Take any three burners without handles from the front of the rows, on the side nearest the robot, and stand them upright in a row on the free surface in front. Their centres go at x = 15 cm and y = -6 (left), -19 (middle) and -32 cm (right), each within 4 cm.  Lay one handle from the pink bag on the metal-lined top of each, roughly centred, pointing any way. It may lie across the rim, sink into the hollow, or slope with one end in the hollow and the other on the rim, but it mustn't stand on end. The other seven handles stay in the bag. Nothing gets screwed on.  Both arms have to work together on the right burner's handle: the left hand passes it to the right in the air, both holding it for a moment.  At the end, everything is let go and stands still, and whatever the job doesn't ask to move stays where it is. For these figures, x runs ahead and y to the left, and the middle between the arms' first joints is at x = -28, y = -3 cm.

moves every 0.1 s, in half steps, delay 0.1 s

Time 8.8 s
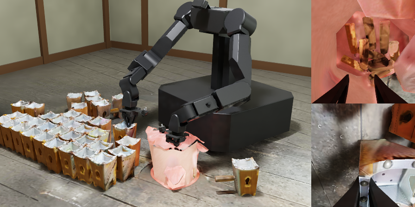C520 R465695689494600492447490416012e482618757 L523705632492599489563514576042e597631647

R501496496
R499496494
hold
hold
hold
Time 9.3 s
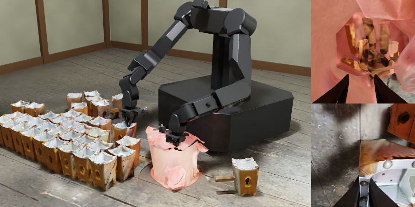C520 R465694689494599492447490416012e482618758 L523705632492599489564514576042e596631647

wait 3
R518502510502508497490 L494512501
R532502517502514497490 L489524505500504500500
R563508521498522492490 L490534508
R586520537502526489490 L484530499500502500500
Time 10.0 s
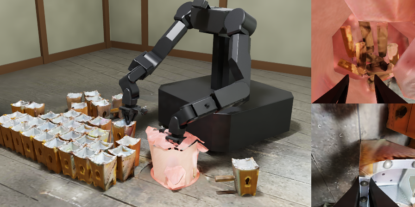C520 R467692692491600496439491421012e485624761 L522710635492599490566513574042e595632648

R566516521498518489490 L487516491
R563506511494518491490e547550534 L494514491
R556492517498526496490e552552541 L495518489
R541498521498516499490 L494514491
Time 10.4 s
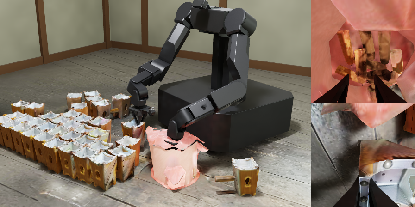C520 R479693696494600498427494432012e496636768 L521715634491599490566513574042e591632648

R553518529500514493490 L493514493
R551510525501518496490 L491518489
R549508517496516495490 L494518491
R550518515496512495490e530524530 L497516491
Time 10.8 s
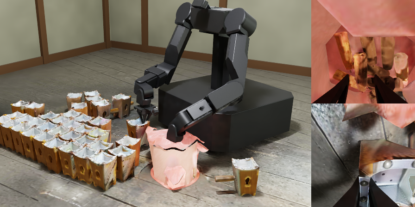C520 R487696701496600500420497441012e504643773 L520719634491599490566513574042e588631649

R533524515498506496490e511512527 L495512489
R518526517 L493510488
R507528522 L492508490
R511532522 L494508491
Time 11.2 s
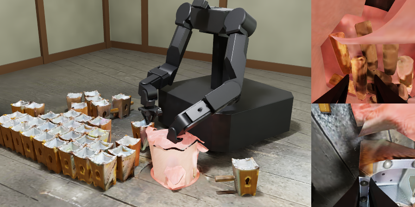C520 R490698701498600497418497443012e506645775 L520722634492599490566513574042e586631649

R514528522 L496504492
R510520521 L496498492
R506516519 L494494491
R505514518 L491494492
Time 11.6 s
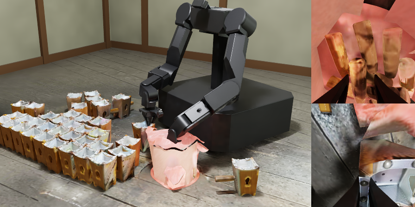C520 R491700701498600497418496443012e507645776 L520723634492599490566512574042e584631649

R505514518504500501540 L492494490497502501460
R505514518504500501540 L495494494497502501460
R504514515504500501538 L498496499500500500473
R505510511503500499518 L499498502502500501479
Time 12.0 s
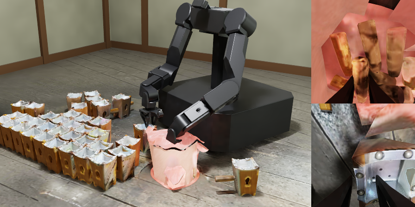C520 R492701703497600498418497443051e507645776 L520723633492599489566513574022e584631649

R504504505501500498506 L500500500500500500479
L501500498500500500479
hold
hold
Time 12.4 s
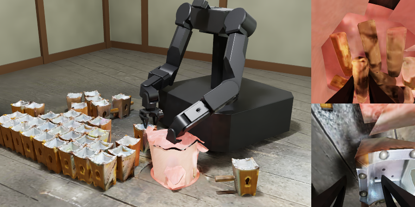C520 R492701703498600499418497443056e507646777 L520723633492599489566513574022e584631649

R500488500496500502500 L502482501
R500476500494500505500 L503464502
R498456499488500507500 L499452504
R498442492483500508500 L518456498
R473436496483498510500e481494528 L532464503
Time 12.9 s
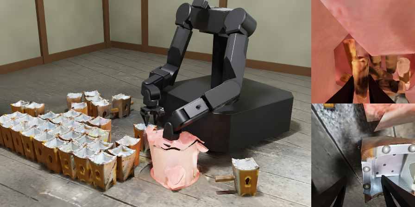C520 R492696704494600495418492443056e508646781 L517713635491599490566514573022e587631649

R459436503484496509500e462484530 L527464514
R437454515492492512500 L521458534
R429462505494490508500 L523452545
R440470495495492504500 L523460540
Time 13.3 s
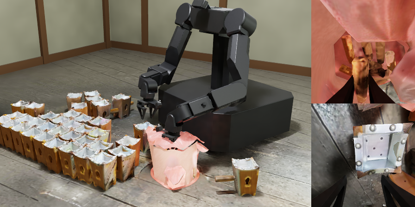C520 R483688707490599488422485439056e502644786 L519704642491599490566513574022e595634650

R447480500499494502500 L516458537
R448490508502496501500 L508450537
R443490509502496501500e444460508 L497446547
R456488504e451464505 L498466538
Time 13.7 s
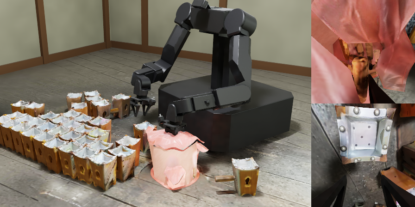C520 R477687709492599487424485436056e495640787 L521695647493599488566514574022e598637653

R451488508502496504500 L480472547
R458490505500492500500 L472468551
R447488507501492503500 L458460558e469502506
R448488508501498506500 L466468542504502505490e477492491
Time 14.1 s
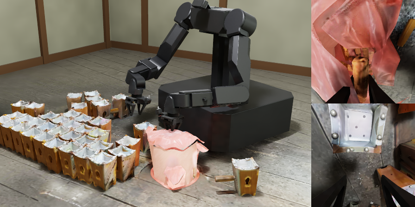C520 R469686711492599487428485433056e488634788 L516689656493599491565512575022e596639656

R453488509502498504500 L465470534500508507490
R455490506502494501500e455456498 L458472539503506507490
R441486508502494504500e446444497 L447470556506506509490
R442484514505496506500 L453476550506506509490e466486489
